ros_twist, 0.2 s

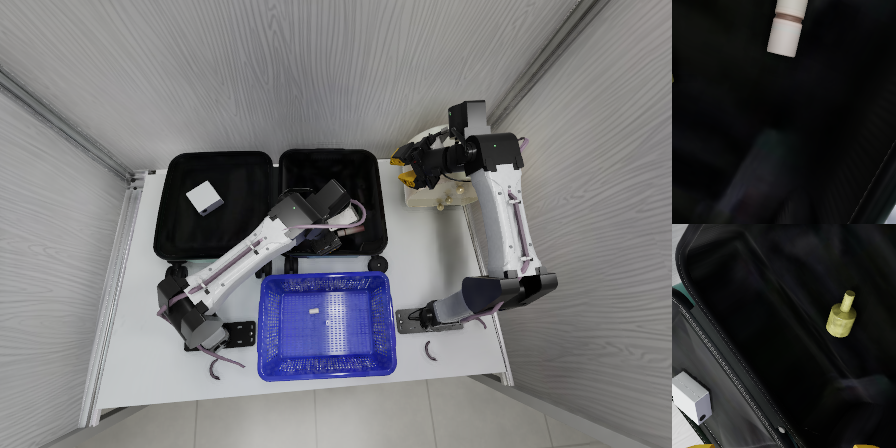R 373 -200 273, 29 58 -77, -60 -52 -61, 39. L 250 -8 167, 12 -21 -97, -91 -42 -2, 58. Camera 58 1 881, 29 -5 -96, -7 -100 4

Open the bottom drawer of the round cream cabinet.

right_twist: {linear: {x: -0.094, y: -0.244, z: 0.032}, angular: {x: -0.44, y: -1.12, z: 0.14}}
right_gripper: {position: 0.038}
left_twist: {linear: {x: 0.216, y: 0.053, z: -0.073}, angular: {x: -0.29, y: -0.22, z: 0.31}}
left_gripper: {position: 0.058}
